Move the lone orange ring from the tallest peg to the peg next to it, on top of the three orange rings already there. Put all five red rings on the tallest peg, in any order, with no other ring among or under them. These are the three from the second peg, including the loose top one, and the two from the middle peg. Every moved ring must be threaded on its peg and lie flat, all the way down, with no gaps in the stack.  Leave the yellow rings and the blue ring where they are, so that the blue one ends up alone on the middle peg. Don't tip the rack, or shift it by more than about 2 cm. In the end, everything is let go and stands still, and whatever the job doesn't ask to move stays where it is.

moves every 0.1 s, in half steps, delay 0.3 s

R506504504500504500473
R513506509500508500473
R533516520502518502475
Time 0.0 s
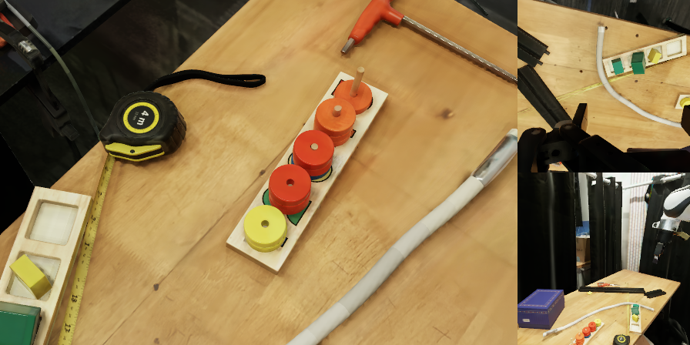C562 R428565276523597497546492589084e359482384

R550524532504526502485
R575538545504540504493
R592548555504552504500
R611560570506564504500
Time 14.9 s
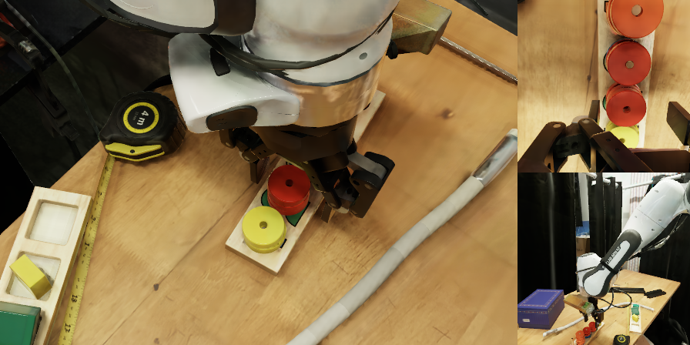C562 R511631315499600499585501448063e423497352

R496492502
R496492502
R496496502
hold
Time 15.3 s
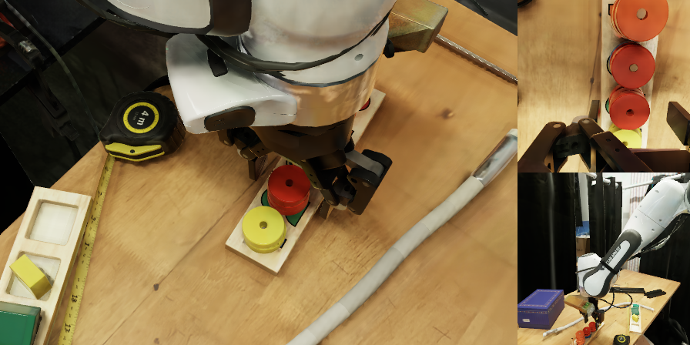C562 R510631315499600500586501448063e422496352

hold
hold
hold
hold
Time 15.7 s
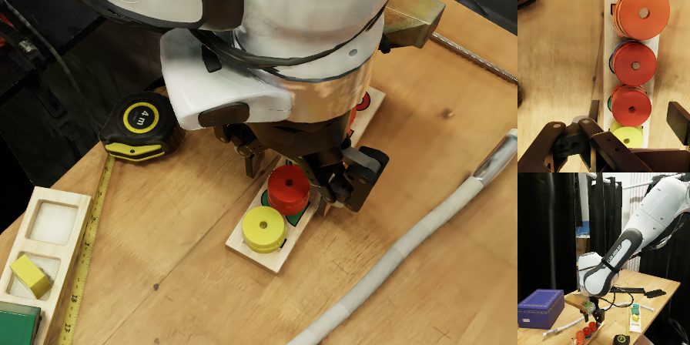C562 R510630316499600500585501448063e422496352

R502500500500500500460
R500498500500500500460
R500498500500500500460
R500498500500500500460
R500498500500500500460
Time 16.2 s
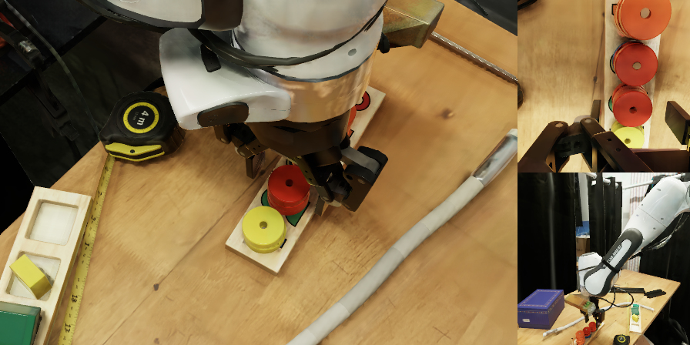C562 R510630316499600500586501448056e422496352

R500498500500500500465
R500490500500500500465
R500484500500500500465
R500468502
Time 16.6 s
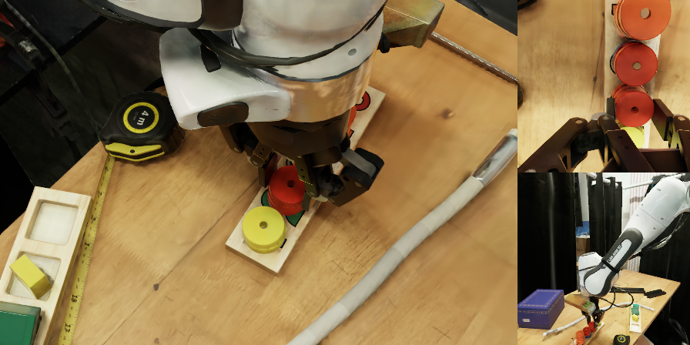C562 R510630316499600500585501448036e422496352

R498456502
R499448514500498502490
R502444524500496504490
R516452553
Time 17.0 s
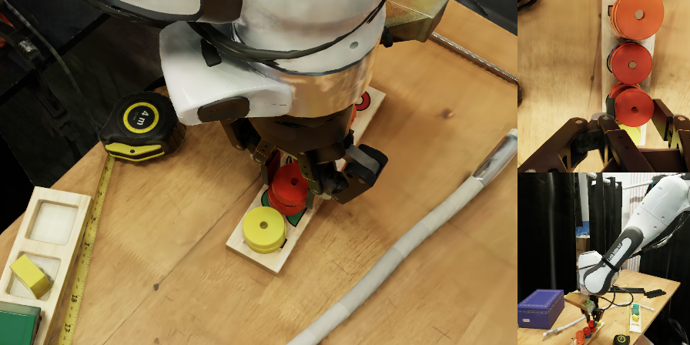C562 R510628315501600500585499448036e421495353

R529462576
R543478597
R552490610
R553500602500504506490
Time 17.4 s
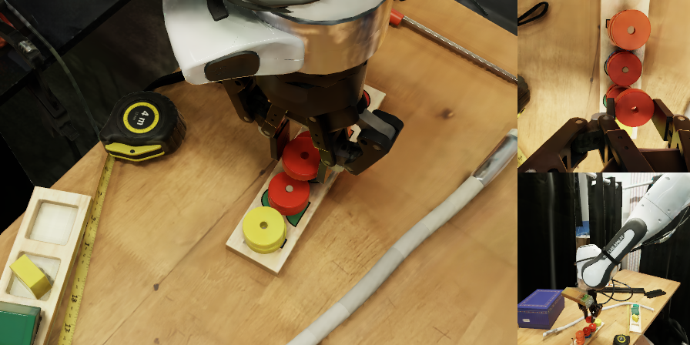C562 R513621319502600500587498450036e418492356

R552508590500506506490
R540516559500506506490
R532524534500506506490
R523522512500506506490
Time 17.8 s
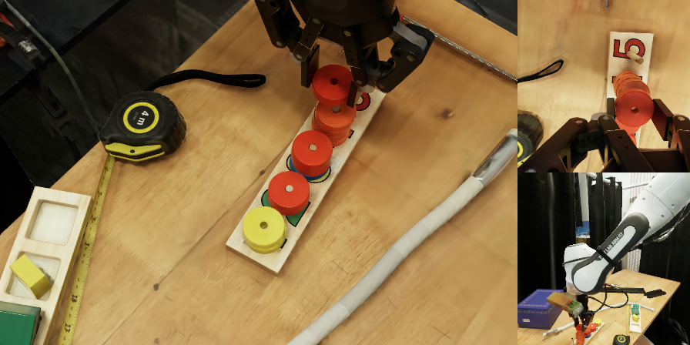C562 R519618336502600500588498452036e419492360

R518520499500506506490
R516514495498506506490
R514512495498506506490
R517514493498506506490
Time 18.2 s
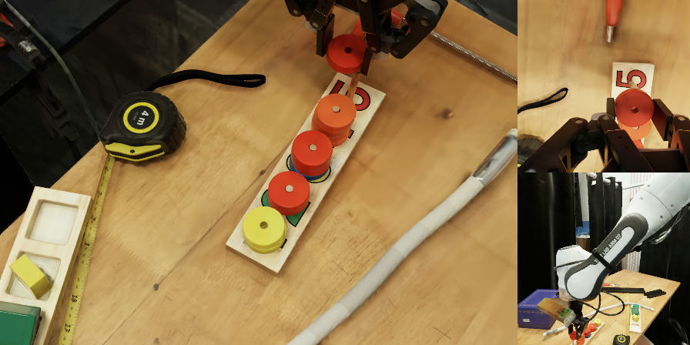C562 R522619343502600501588499452036e421493362

R519518493498506506490
R517518493498504504490
R513516493
R509512493
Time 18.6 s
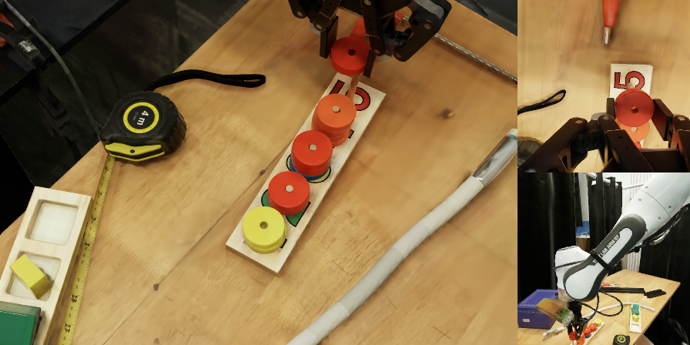C562 R523620343502600501587499451036e422493362

R509508493
R507506492
R507506492
R502506494
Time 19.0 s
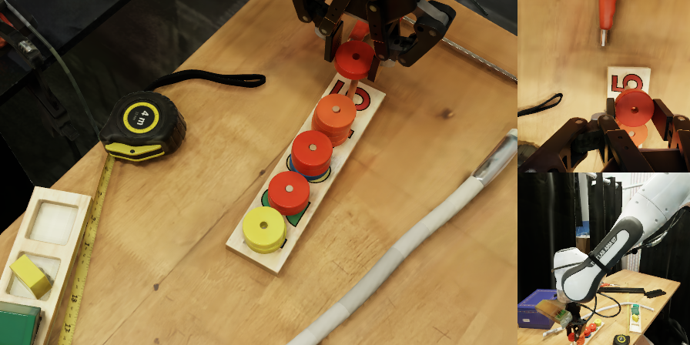C562 R524621343501600502587500450036e424494361

R500504496
hold
hold
hold
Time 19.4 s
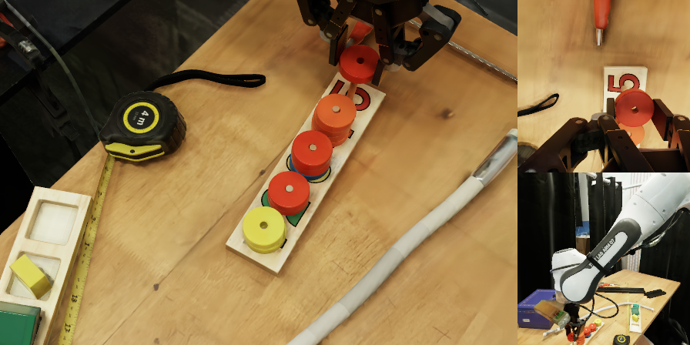C562 R525622342500600501586500449036e425495361

hold
R498510502
R498522502
R500522502
R500520500
R500520500
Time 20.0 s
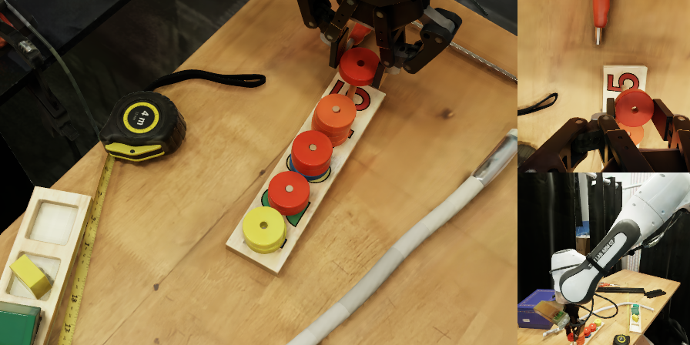C562 R525623342500600500586500449036e425496361

R500520500
R500520500
R500520500
R500520500
R500520500
R502516500
R506502500
R506488500
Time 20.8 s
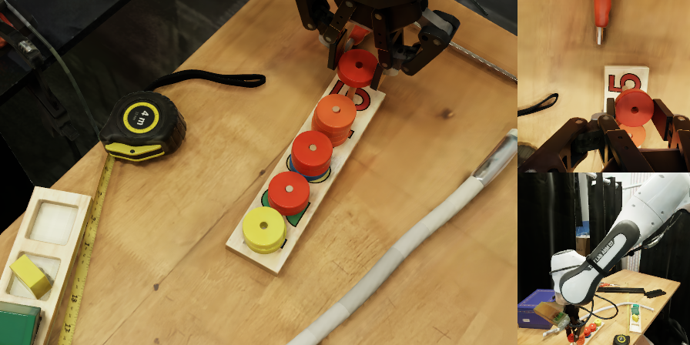C562 R525624342499600500586501449036e426496361

R504482500
R502482500
R500484500
R498486502
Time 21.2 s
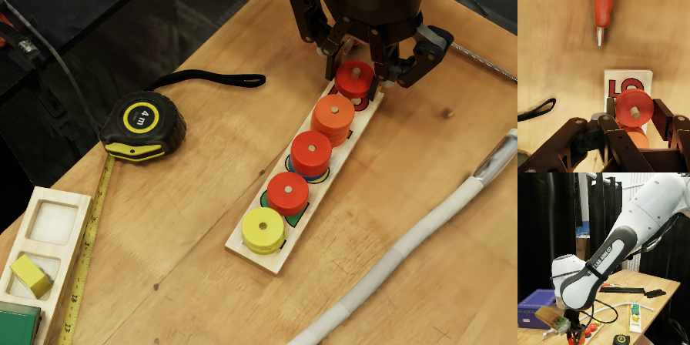C562 R525627342499600501586501449036e428497360

R496492502
R494496504
R492502503
R490502503
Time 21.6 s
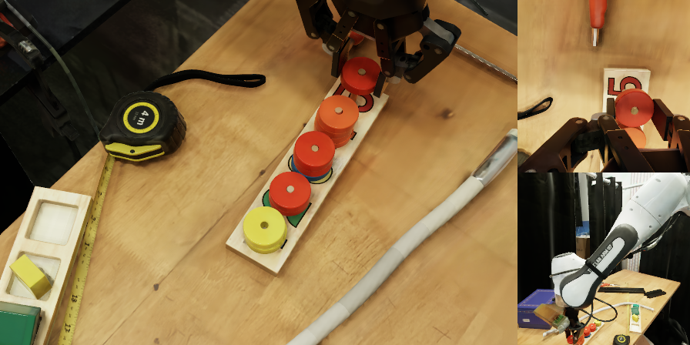C562 R526625341500600500586500449036e427497360

R490510503
R492516501
R494532502
R498546500
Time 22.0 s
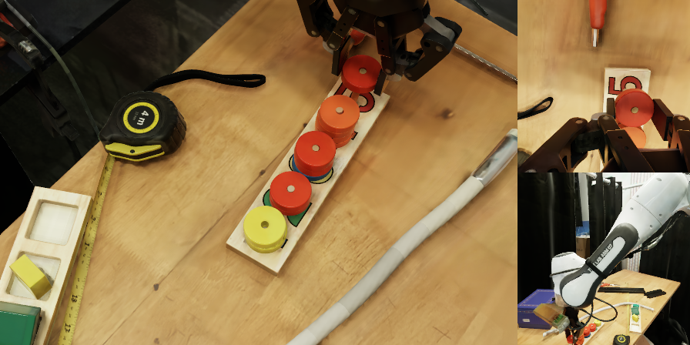C562 R526625342500600500586500449036e427497360

R502554498
R506558496
R508550497
R510542495
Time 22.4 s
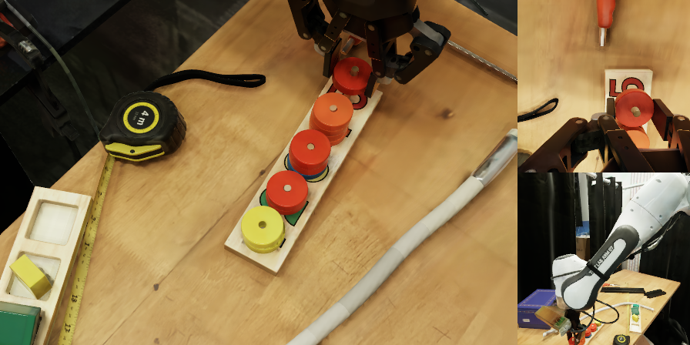C562 R524628342499600500586501449036e427497360

R512528495
R512520495
R512516495
R512514495
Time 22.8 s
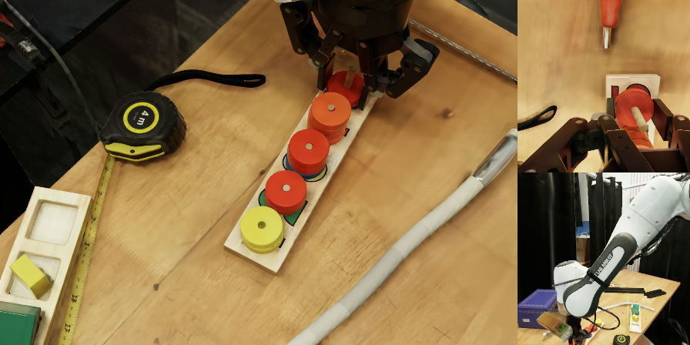C562 R523633343499600501586501449036e429499359

R512514495
R512514495
R510514495
R510512497
R508506497
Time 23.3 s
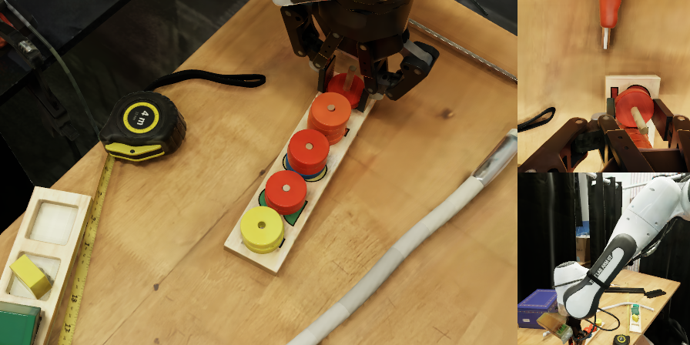C562 R524634342499600500586501449036e430499359

R508502497
R506498498
R504498498
hold
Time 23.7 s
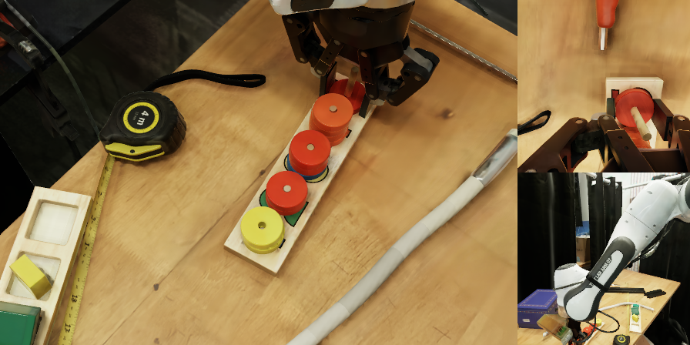C562 R524635342500600500586500449036e431500359

hold
hold
hold
hold
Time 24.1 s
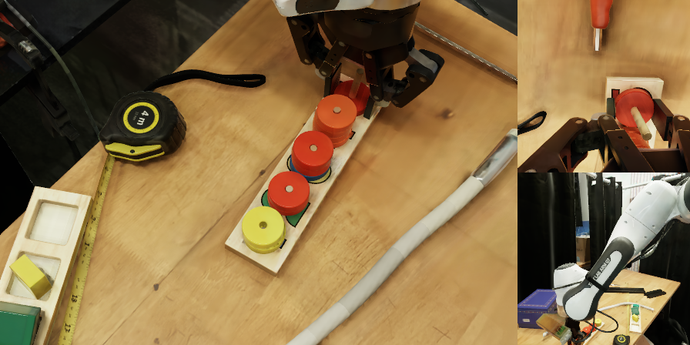C562 R525635342500600500586500449036e431500359

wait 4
R496500502500500502527
R496500502500500502527
R492498493500500502527
R489498487500500502520
R476496466500500502511
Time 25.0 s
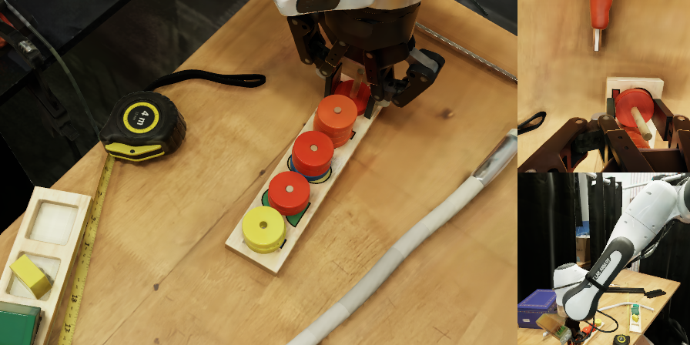C562 R525635342500600500586500449039e431500359

R465494449
R447490424
R431486405
R421484394
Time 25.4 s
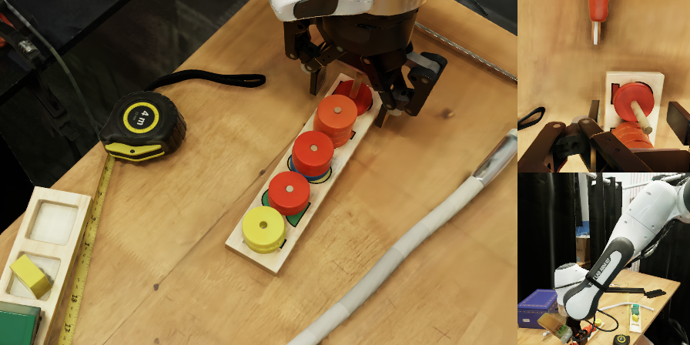C562 R524636339500600500586500448063e431500358

R419480396
R435480423504496496500
R449480450504496496500
R469484484504496496500
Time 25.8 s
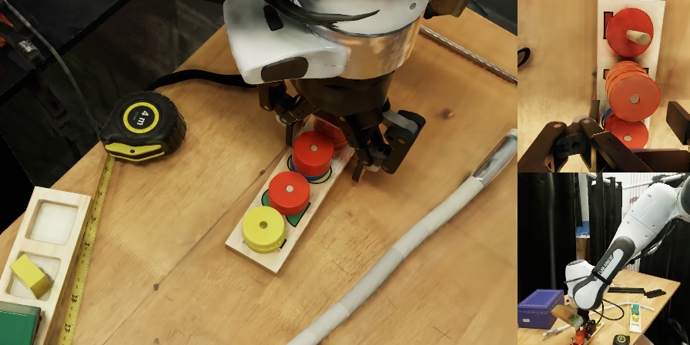C562 R517636324498600498585501448062e428500355

R482486505504496496500
R487490513504496496500
R489490515506496496500
R489490515506496496500
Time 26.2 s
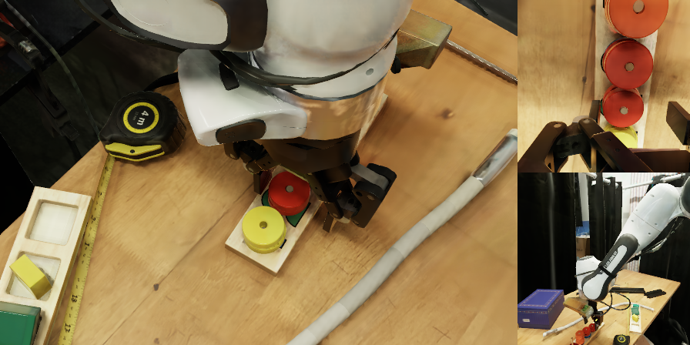C562 R511634314498600498586501448062e425498352

R489490513504496494500
R489490511504498496500
R493492508
R498496504
hold
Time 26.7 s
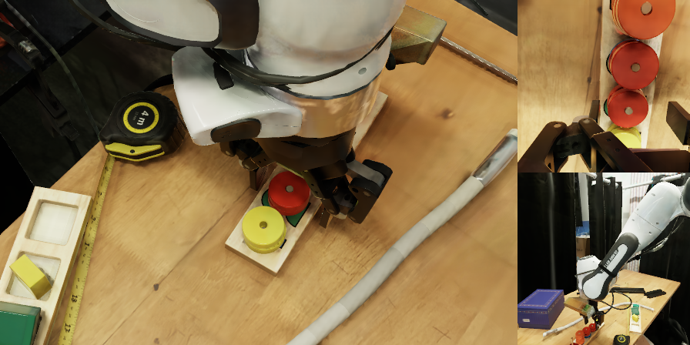C562 R510634315498600499586501449062e425498352

R502502498
R504504496
R504502496
R504502498
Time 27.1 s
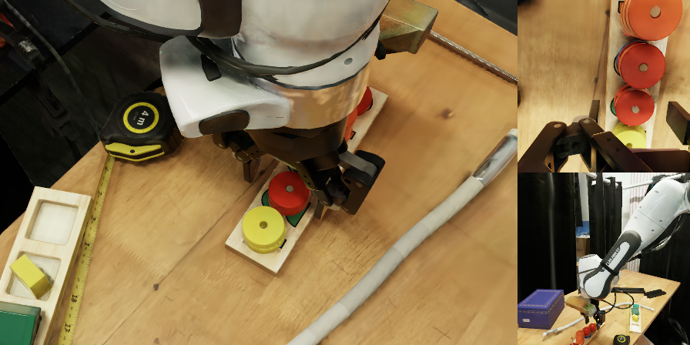C562 R509633316499600500586501450062e423496353

R504502498
R504502500
R504502498
R504502498
R502500500500500500460
R500498500500500500460
R500498500500500500460
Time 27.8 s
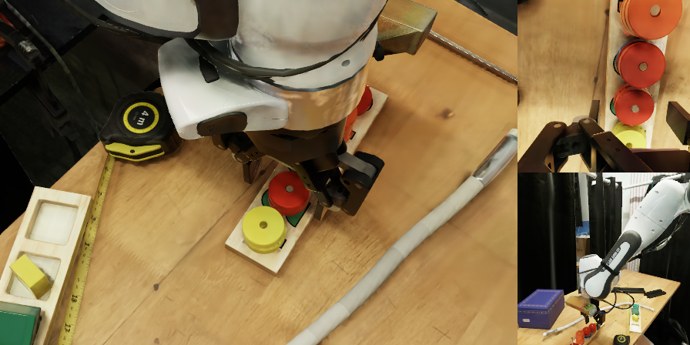C562 R509633316499600500586501450062e423496353

R500498500500500500460
R500498500500500500460
R500498500500500500465
R498494502500500500465
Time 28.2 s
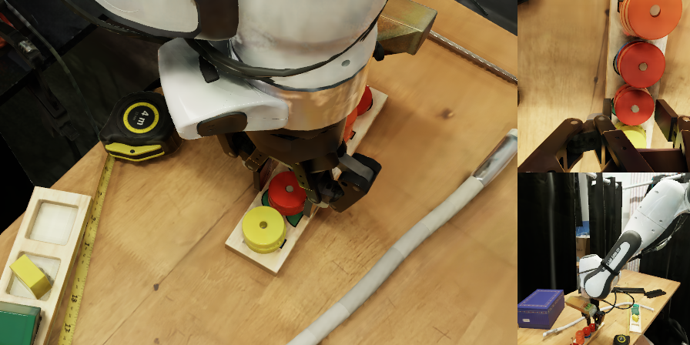C562 R509633316499600500586501450039e423496353

R496488502500500502465
R496474502
R496462502
R494452502
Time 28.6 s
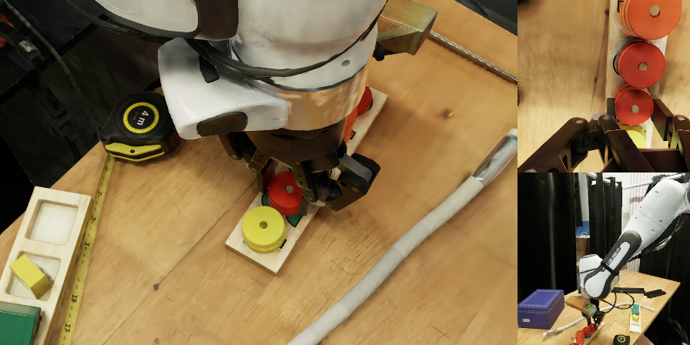C562 R509633316500600500586501450036e423496353

R492446503
R497440516502502504490
R502438526
R518446551502504504490
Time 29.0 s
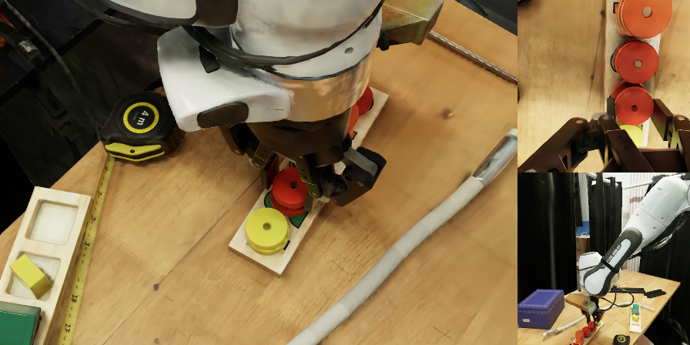C562 R510629315501600500586499449036e421495354

R533456573
R545474595500504504490
R554486610500506506490
R551498604500506506490
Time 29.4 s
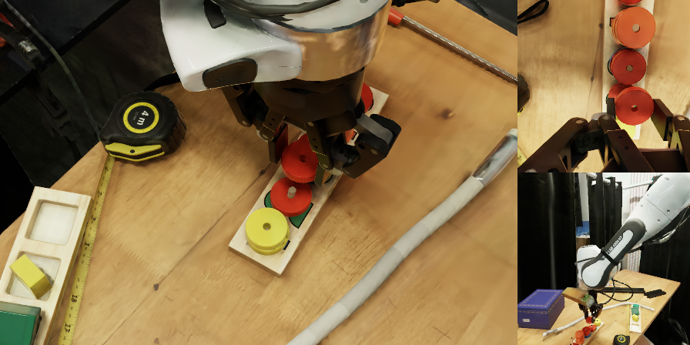C562 R512621319502600500587499450036e419492357

R546506589500506506490
R534514561499506508490
R524520536497506508490
R515518513497506508490
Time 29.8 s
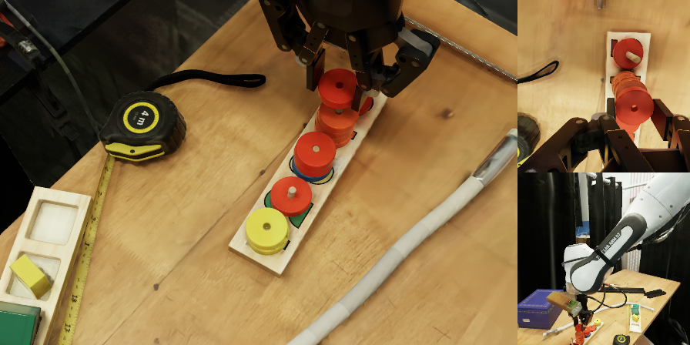C562 R521618335503600501587498450036e420492361

R508514501497506508490
R504510494498506506490
R502508494496506506490
R505510492496506506490
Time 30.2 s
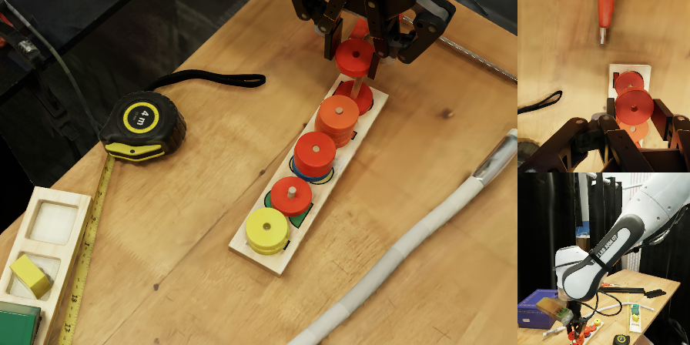C562 R524620342503600502587499450036e423493363

R509514491496506506490
R507514490496504506490
R505512492496502506490
R503508492496502506490
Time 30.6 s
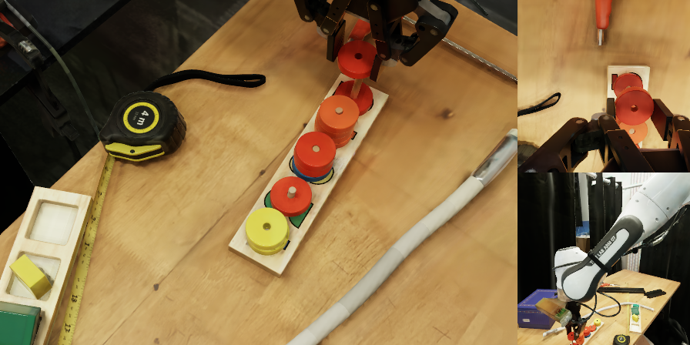C562 R525621342502600502586499449036e424494362

R501504492496502506490
R499504492496502506490
R498504494496502506490
R498504494496500506490
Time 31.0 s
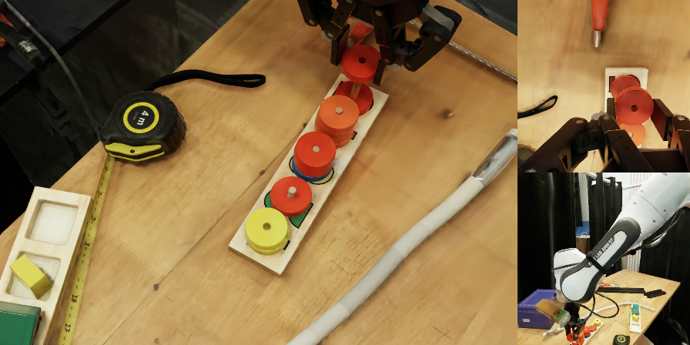C562 R526622342502600502586499449035e425495362

R500502496
hold
hold
hold
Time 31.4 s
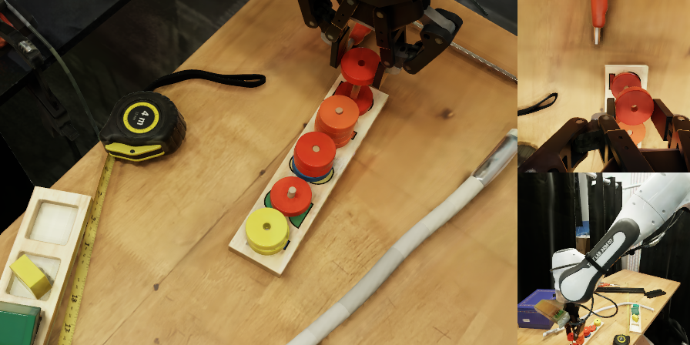C562 R525622341500600501586500448035e425495362

R500502500
R500504500
hold
hold
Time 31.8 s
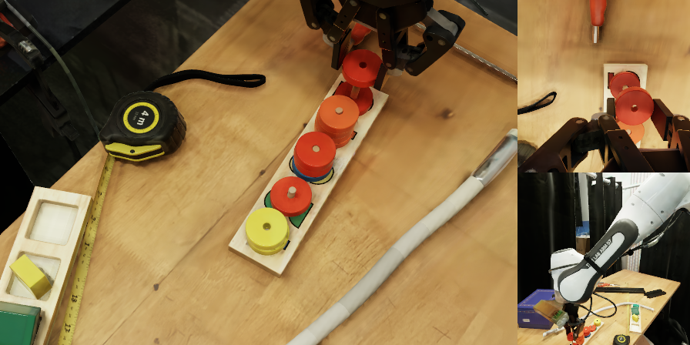C562 R526622341499600500586501448035e426496362

hold
hold
R500512500
R500524500
R500524500
R500524500
R500524500
R500524500
R500524500
R500522500
R500522500
R500522500
R500522500
R500522500
R500522500
R500522500
R500522500
R500506502
R498490504
R498492504
R498494504
R500494502
R500496502
R500496502
R500496502
R500496502
R500496502
R500496502
R500496502
R500496502
R500496502
R500496502
R500496502
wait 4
R498508500
R498520500
R498520502
R500520502
R500520502
R500520502
R500520502
R500520502
R500520502
R500520502
R500520502
R500520502
R500520502
R500520502
R500520502
R498504502
R498490504
R498490504
R498492504
R498494504
R500496502
R500496502
R500496502
R500496502
R500496502
R500496502
R500496502
R500496502
R500496502
R500496502
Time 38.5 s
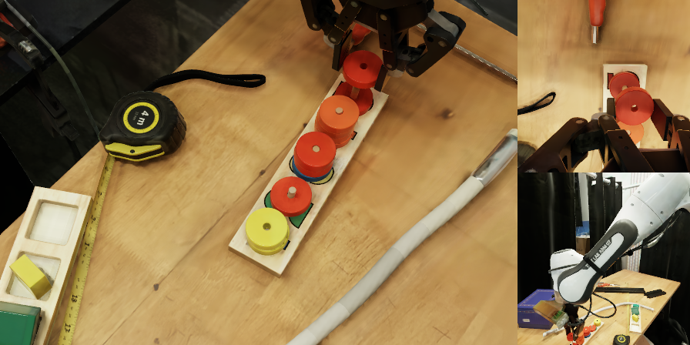C562 R526622341499600500585501448035e426496362

R500496502
R500496502
R500496502
R498496502
R498496498
R498496496
R496496496
R498496496
R498498498
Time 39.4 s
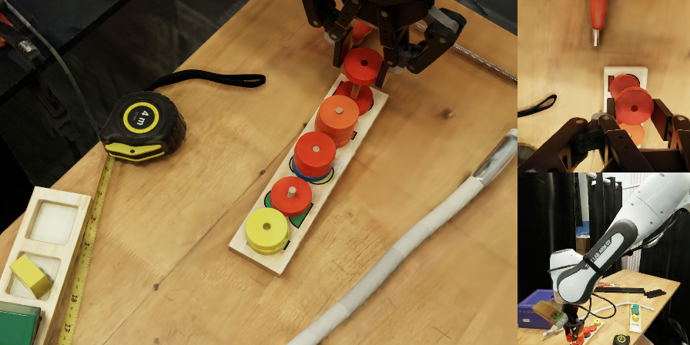C562 R526622342499600500586501448035e426496362

R498498498
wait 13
R500510500
R500522500
R500520500
R502518500
R504518500
R504518500
R504518500
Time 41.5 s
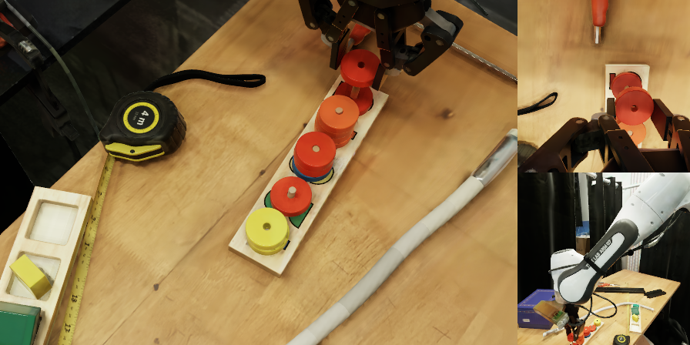C562 R525622341499600500586501448035e426496362

R504518500
R504518500
R502518500
R502518500
R502516500
R508506497
R510494495
R510486495
R508496495
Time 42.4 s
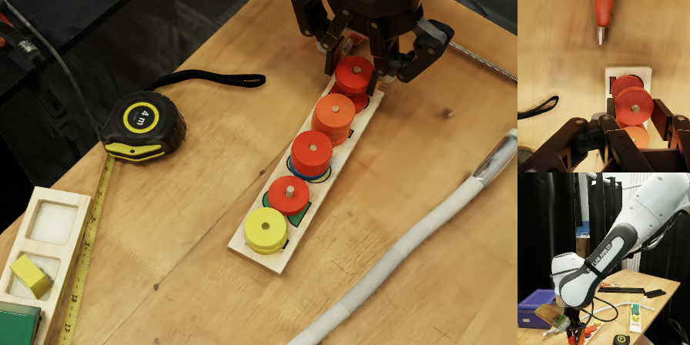C562 R525626342499600501586502448035e427496362

R506508496
R502526498
R502540498
R502542498
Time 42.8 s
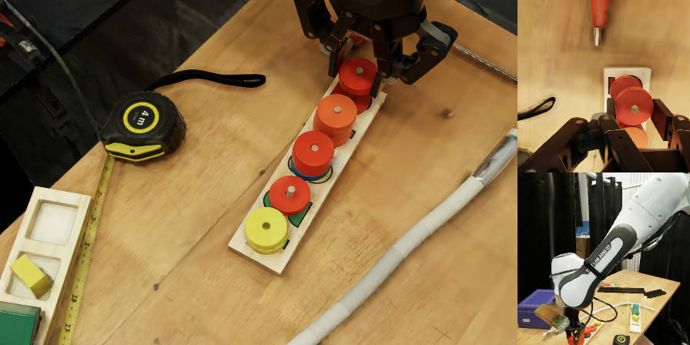C562 R525626341499600501586501448035e428497362

R500538500
R500524500
R502512500
hold
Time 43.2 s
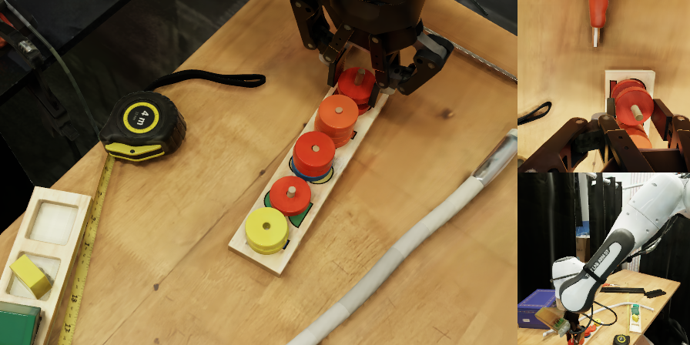C562 R525630341500600501585501448035e429498361

hold
R502500500498500500527
R500500500498500500527
R497500492498500500527
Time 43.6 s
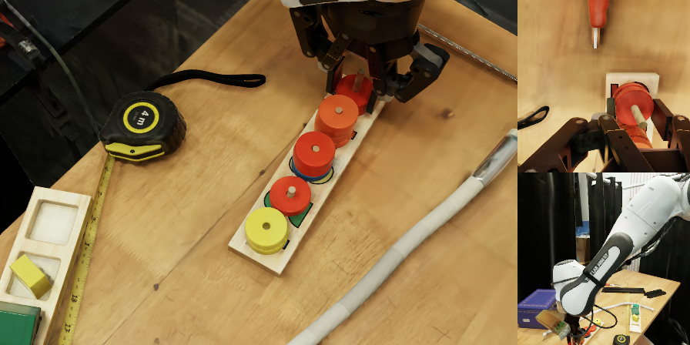C562 R525632341500600501585501448035e430499360

R491502485498500500520
R480504467498500500512
R467506452
R449510426
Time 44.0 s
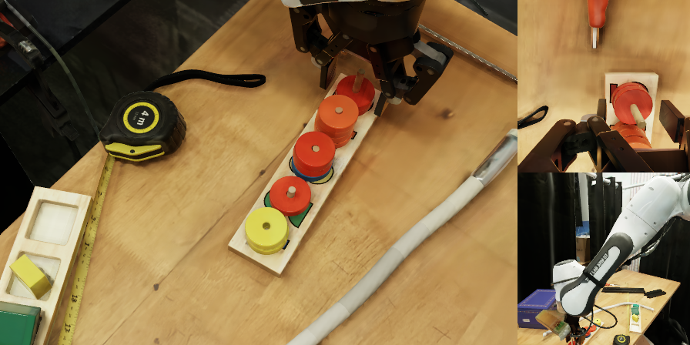C562 R526632341500600501585501448055e430499360

R434512407500496500500
R427512397
R423510396
R437504423
